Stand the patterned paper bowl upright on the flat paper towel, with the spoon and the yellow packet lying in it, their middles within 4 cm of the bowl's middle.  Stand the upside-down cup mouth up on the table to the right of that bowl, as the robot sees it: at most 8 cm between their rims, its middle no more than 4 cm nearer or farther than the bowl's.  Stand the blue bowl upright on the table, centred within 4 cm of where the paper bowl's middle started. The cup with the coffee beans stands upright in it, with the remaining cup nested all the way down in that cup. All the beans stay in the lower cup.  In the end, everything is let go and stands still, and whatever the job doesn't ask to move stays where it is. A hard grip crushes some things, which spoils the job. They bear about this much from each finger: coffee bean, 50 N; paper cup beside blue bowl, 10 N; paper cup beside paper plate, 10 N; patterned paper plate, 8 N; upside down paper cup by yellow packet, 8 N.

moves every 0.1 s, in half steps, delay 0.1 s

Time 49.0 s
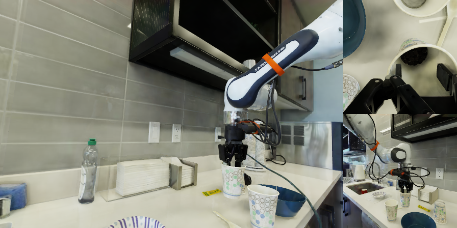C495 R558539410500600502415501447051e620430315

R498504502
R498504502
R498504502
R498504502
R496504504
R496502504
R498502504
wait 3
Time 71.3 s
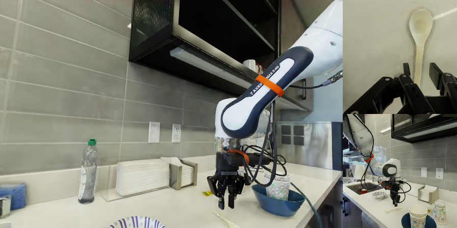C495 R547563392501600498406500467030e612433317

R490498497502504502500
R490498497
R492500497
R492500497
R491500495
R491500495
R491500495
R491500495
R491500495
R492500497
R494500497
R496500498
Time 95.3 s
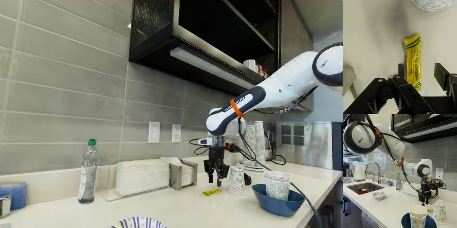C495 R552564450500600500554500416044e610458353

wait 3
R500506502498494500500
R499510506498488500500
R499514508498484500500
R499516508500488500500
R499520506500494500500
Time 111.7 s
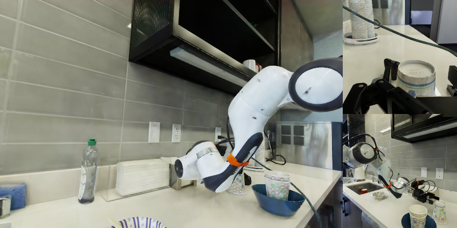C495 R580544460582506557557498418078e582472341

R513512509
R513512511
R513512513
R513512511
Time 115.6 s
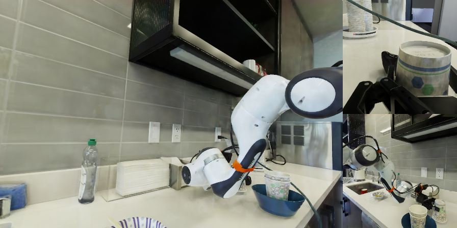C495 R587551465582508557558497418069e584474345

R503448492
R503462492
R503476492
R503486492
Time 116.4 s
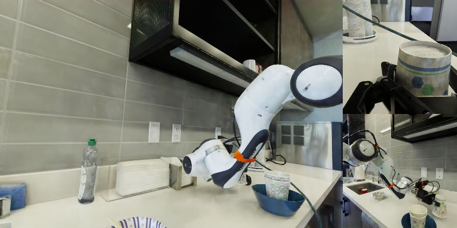C495 R588544465582509557557497418069e585469343

R499490494
R499490494
R500490496
R500492496
R502496498
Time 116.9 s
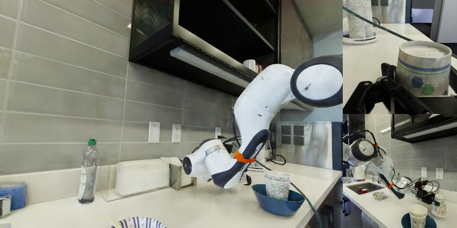C495 R587543464581507558558497419069e585469343

hold
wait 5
R495496494495502513500
R491492491491504523500
R475494471479508543500
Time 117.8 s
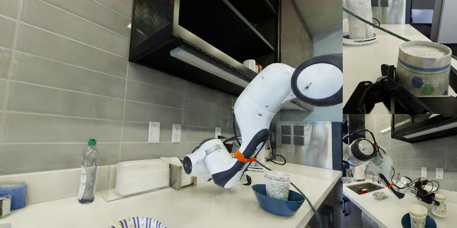C495 R587542464581508558558497419069e585468342

R458496450468510558500
R440500428459510567500
R426504414456508571500
R418510400454506574500
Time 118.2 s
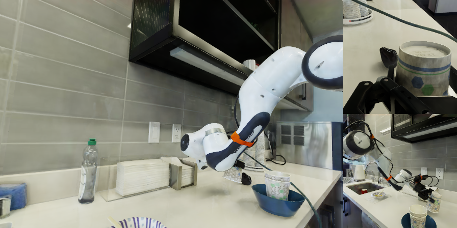C495 R580542458578535551554501416069e590459339

R412516393454506572500
R409520389454506572500
R407524388454506572500
R407524388456506571500
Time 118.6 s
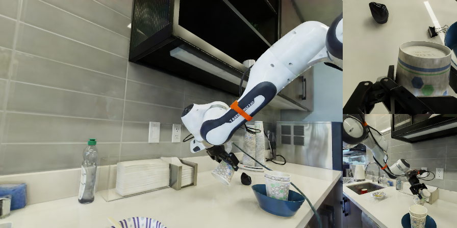C495 R566543442560571537550502414069e599449335

R407524390458506571500
R407522390458506571500
R407520392460506571500
R407520392460506573500
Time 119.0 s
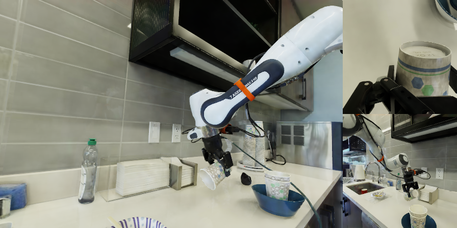C495 R551546425531593517546501411069e606442331

R408520394462506573500
R408518394464506572500
R410516393466506572500
R408516394468506574500
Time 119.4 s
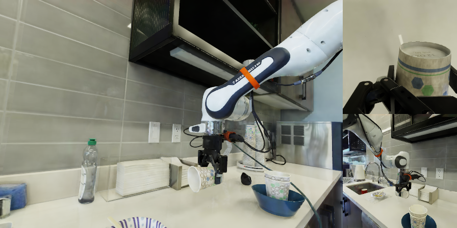C495 R536550408495600497543499410069e612438328

R408514396470506574500
R410514399472506574500
R413514405474506571500
R416514413474508571500
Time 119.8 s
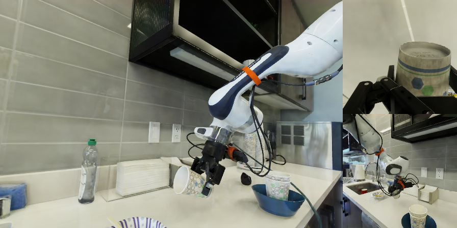C495 R521553390459589480540498408069e615436326

R414512419474508571500
R418518433474508573500
R420526447474508573500
R436526471479506563500
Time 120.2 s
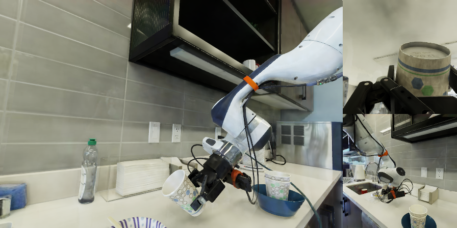C495 R510557375431567472536498407069e616437329

R449520494482504554500
R459504515488504540500
R464488524493504529500
R465476528498502520500
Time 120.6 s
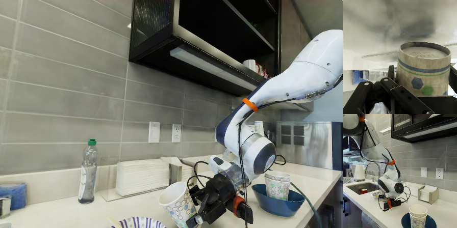C495 R507564369419549468535497406069e615442337

R463470528500502516500
R465468526500502516500
R467470526500502514500
R471474525500502514500
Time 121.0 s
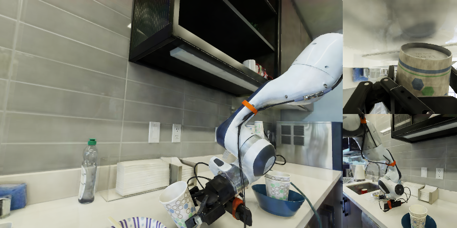C495 R507563369418548468535497406069e616443338

R471474525500502514500
R471474525500502514500
R471474525500502514500
R471474525500502514500
R475478525499502512500
R482488518499502508500
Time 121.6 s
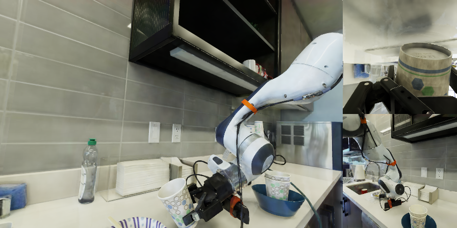C495 R505561370417545468535499406069e616443338

R491498511
R494502503
R496502500
R496502500
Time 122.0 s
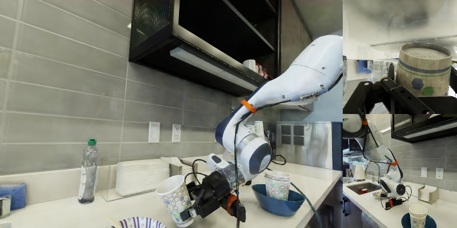C495 R503560372415543469534500406069e616444340

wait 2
R496506502
R496510502
R498518504
R499526506
R503526508
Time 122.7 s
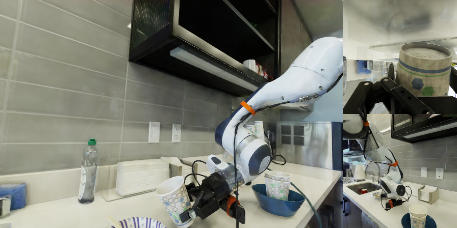C495 R503561372415543469535500406069e616444341

R509524509
R513520511502500496500
R517516512
R519514510503500494500
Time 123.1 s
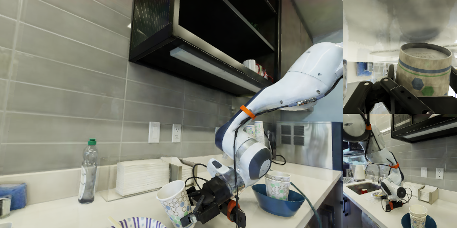C495 R504564373415543469534499406069e616446343

R523516509503500492500
R527518507503500490500
R531520507505498487500
R533520504505498487500
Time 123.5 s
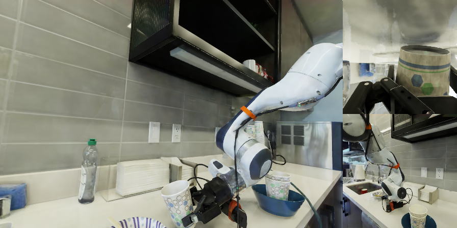C495 R505564374415543469533499406069e616446343

R534520502504498485500
R532518500504498485500
R532518498504500485500
R528514497503500488500
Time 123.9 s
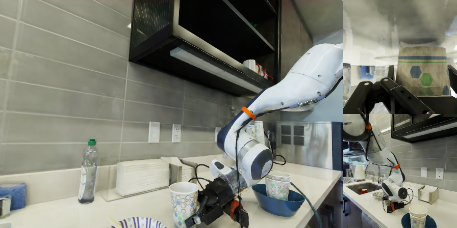C495 R507566375416545470534500406069e616446343

R524512495503500488500
R521510494503500490500
R521508494503498490500
R519508494501498490515
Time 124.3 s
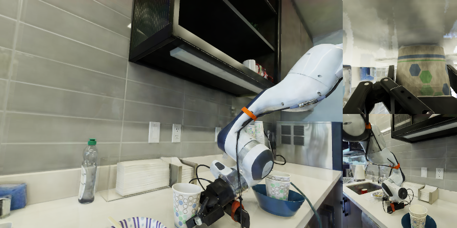C495 R508567376416546470534500406069e616446343

R519506494503498490515
R520506496501500490513
R520506496501500490500
R532496500501500490500
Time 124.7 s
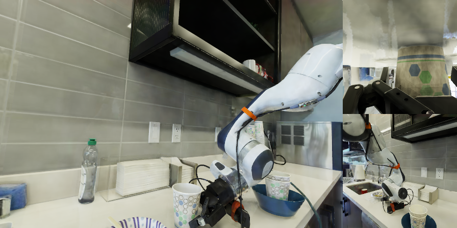C495 R508567375416546470534500406084e616446343

R545486505501500490500
R564470511501500490500
R580452513501500490500
R592440496499498490500
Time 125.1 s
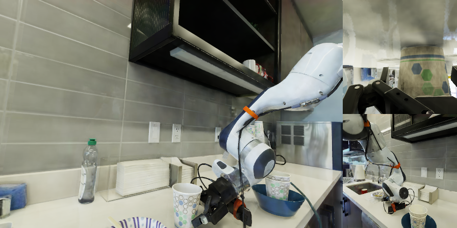C495 R511566378417547471534501406084e618445342

R598434479499498490500
R601438430501498488500
R600444390500500484500
R603448356502500482500
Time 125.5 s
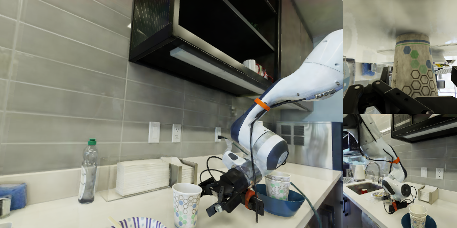C495 R521558377417547470534501406084e622438334

R603446340502502482500
R599446342504502481500
R596448350504504481500
R579456380504504483500
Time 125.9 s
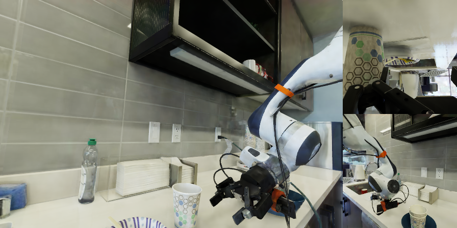C495 R533553358420551469536500407084e625429314

R564464408505506487500
R544472443503506492500
R530482464501506494500
R518488480499504494500
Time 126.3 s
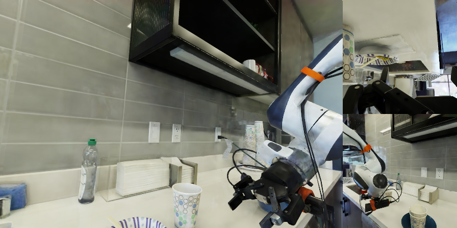C495 R540549346422555470536500407084e628426294

R513490487500504496500
R509492487
R507492487
R507492487
R507492489
R507492489
R507492489
R507492489
R507492489
R507492489
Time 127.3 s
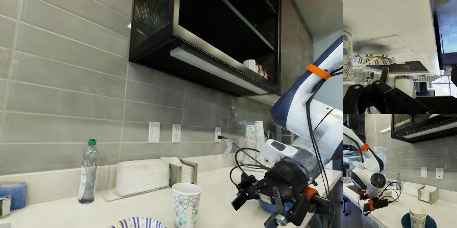C495 R541549345423556471536500407084e629426291

R505492491
R504494496
R502496500
hold
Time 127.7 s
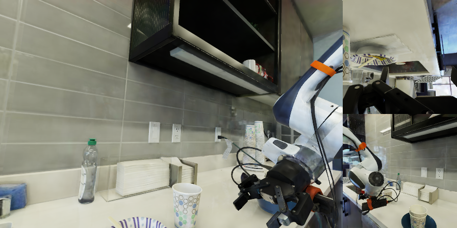C495 R542548344423557471535500406084e630426288

hold
hold
hold
hold
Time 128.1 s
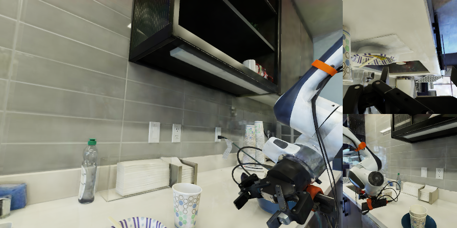C495 R542547344423557472534500406084e630426287

hold
hold
hold
hold
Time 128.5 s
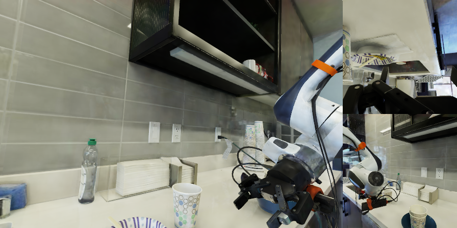C495 R542547344423557472534500406084e630426287

hold
hold
hold
hold
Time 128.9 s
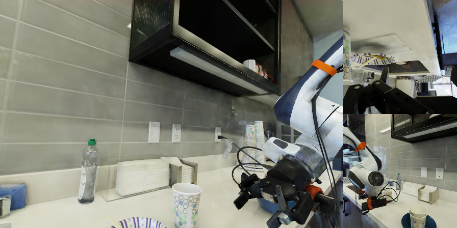C495 R542547344423557472534500406084e630426287

hold
hold
hold
hold
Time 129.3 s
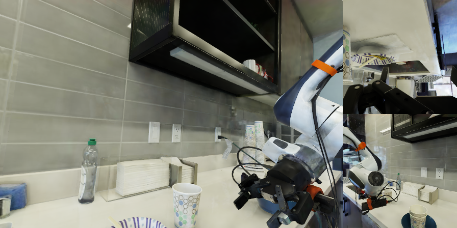C495 R542547344423557472534500406084e630426287

done
